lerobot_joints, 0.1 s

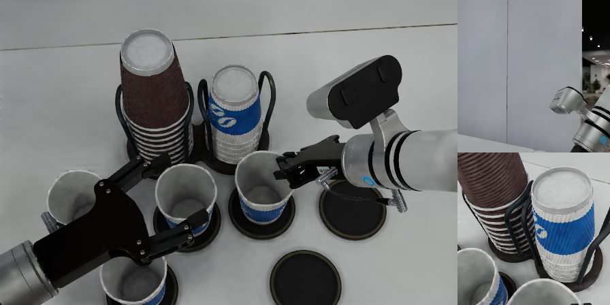R joints 33 111 -105 -76 -137 -56 177, 455 -47 98, 43 46 -78, 56 -81 -17, 5. L joints -3 -108 93 66 52 71 -69, 354 88 250, 47 -88 0, -88 -47 0, 63. Camera 110 57 782, 47 -4 -88, -8 -100 0
{"right_j1.pos": 33.4, "right_j2.pos": 110.7, "right_j3.pos": -105.2, "right_j4.pos": -76.3, "right_j5.pos": -136.5, "right_j6.pos": -56.0, "right_j7.pos": 176.9, "right_grip.pos": 7, "left_j1.pos": -2.5, "left_j2.pos": -107.7, "left_j3.pos": 93.2, "left_j4.pos": 66.5, "left_j5.pos": 52.4, "left_j6.pos": 71.1, "left_j7.pos": -68.8, "left_grip.pos": 100}

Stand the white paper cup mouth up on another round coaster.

{"right_j1.pos": 33.2, "right_j2.pos": 111.0, "right_j3.pos": -105.3, "right_j4.pos": -75.9, "right_j5.pos": -136.5, "right_j6.pos": -55.4, "right_j7.pos": 176.6, "right_grip.pos": 1, "left_j1.pos": -2.5, "left_j2.pos": -107.7, "left_j3.pos": 93.2, "left_j4.pos": 66.5, "left_j5.pos": 52.4, "left_j6.pos": 71.1, "left_j7.pos": -68.8, "left_grip.pos": 99}
